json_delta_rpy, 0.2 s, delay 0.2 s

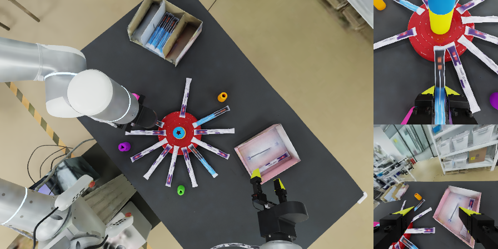R 704 -264 201, 56 53 -64, 37 -85 -37, 85. L 518 154 46, 5 -12 -99, -89 -46 2, 16. Camera 601 -7 845, 3 4 -100, 77 -64 0

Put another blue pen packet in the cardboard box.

{"left": {"position": {"x": 14.4, "y": 10.3, "z": 21.3}, "rotation": {"roll": 0.4, "pitch": 0.4, "yaw": 6.4}, "grip": 0.00}}
